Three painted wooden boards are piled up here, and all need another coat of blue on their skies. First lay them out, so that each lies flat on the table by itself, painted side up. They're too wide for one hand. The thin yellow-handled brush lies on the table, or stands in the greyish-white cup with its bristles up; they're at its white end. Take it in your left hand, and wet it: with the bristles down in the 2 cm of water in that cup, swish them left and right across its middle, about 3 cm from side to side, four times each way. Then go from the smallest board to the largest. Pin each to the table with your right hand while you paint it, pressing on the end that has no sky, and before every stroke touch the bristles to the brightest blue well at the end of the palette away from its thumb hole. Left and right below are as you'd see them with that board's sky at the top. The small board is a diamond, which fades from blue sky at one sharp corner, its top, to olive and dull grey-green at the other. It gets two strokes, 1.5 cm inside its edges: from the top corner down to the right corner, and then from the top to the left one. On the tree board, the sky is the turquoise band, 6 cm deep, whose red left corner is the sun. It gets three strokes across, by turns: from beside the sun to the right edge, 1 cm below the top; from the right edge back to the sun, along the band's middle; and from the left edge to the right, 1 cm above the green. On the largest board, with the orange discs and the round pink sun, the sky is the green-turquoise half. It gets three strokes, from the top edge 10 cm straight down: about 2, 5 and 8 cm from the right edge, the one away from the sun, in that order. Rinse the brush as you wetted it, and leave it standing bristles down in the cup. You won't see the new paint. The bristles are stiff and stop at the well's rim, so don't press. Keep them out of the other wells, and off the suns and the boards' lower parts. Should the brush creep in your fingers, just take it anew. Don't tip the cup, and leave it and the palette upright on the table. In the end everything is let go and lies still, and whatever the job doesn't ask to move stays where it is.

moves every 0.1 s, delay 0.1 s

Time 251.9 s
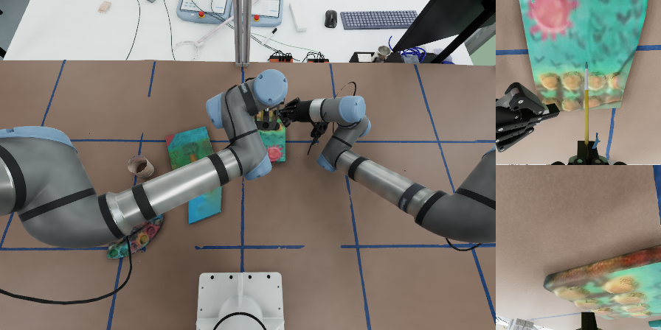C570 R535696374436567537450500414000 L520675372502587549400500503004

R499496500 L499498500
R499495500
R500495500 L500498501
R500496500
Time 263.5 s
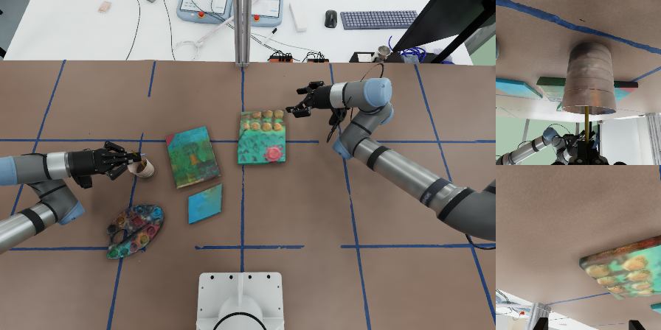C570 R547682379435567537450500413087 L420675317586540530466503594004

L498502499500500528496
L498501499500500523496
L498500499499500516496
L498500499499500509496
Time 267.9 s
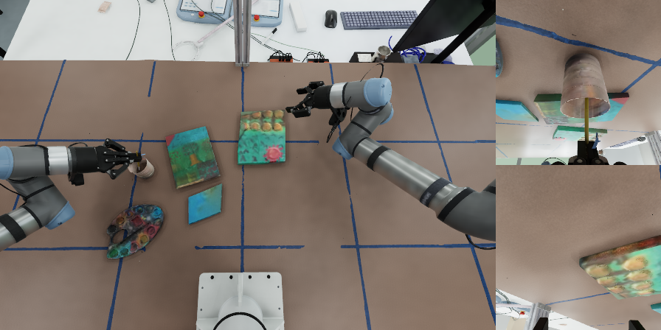C570 R547682379435567537450500413087 L419676317574561530466495594004

L505504502497500504496
L509508503494500508496
L512510504492500511496
L513513505491500512496
L513514504491499513496
L510511503493499510496
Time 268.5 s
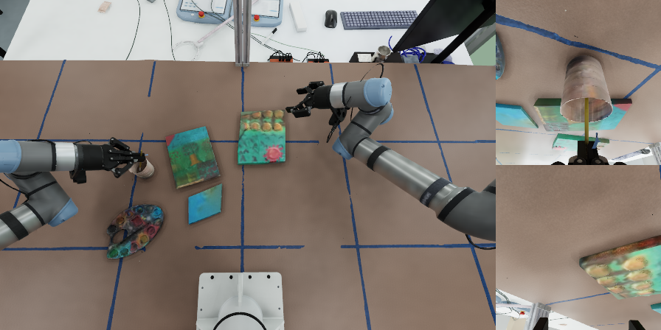C570 R547682379435567537450500413087 L422679318568569526466498594004

L507508502495499507496
L505504501497500504526
L503502501499500502526
L502501501500500501526
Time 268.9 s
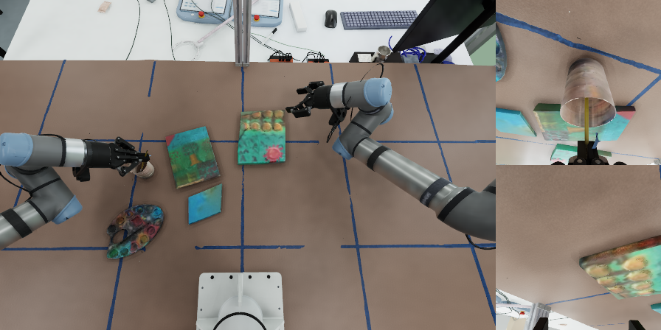C570 R547682379435567537450500413087 L423680319563574524465500594004

L501500501500500500526
L501500500500500500519
L501500500500500500505
hold
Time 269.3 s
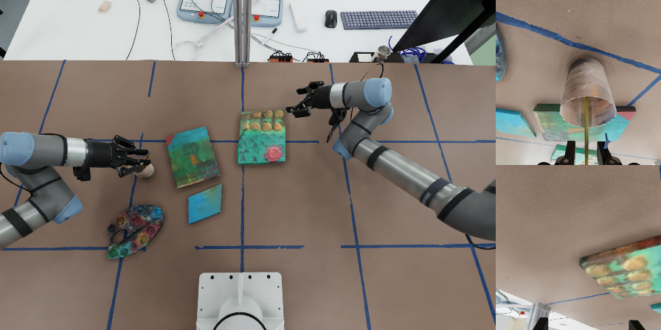C570 R547682379435567537450500413087 L424680319563574524465500594030

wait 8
L497495499
L494489498
L491485497
L489481497
L488480497
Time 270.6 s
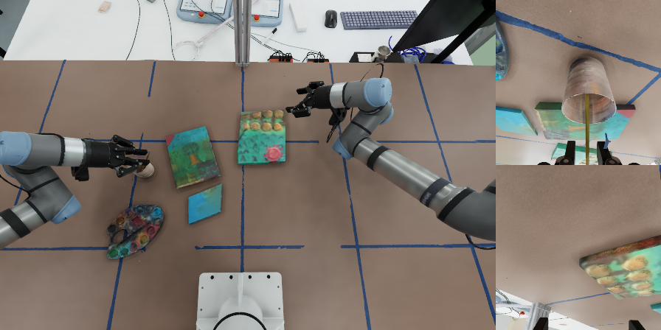C570 R547682379435567537450500413087 L423678318563574524465500594030

L488479497
L489482497
L490482498500500500525
L491481498500500500525
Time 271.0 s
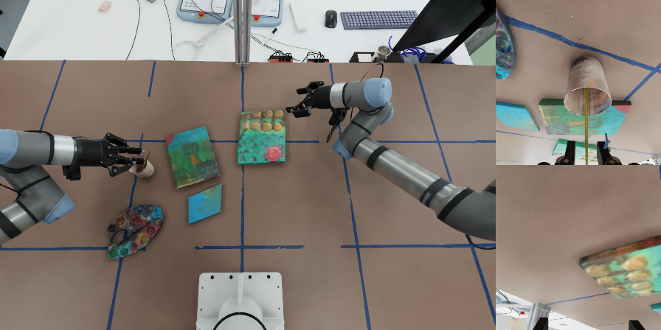C570 R547682379435567537450500413087 L420673317563574524465500594030

L491479498500500500525
L491478498500500500525
L491477498500500500516
L491477498
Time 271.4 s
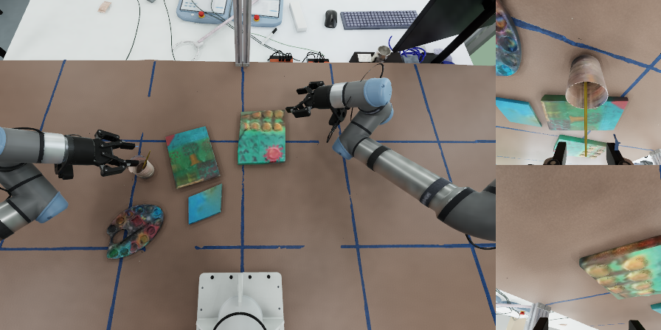C570 R547682379435567537450500413087 L418668317564574523466500594055

L492481498
L493481498500500500532
L493480498500500500532
L493479498500500501532
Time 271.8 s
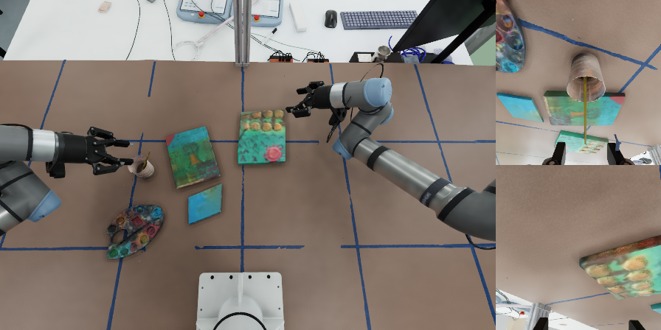C570 R547682379435567537450500413087 L417663316564573523466500594055

L493477499500500501532
L493477499500500501524
L493476499500500500509
L494480499
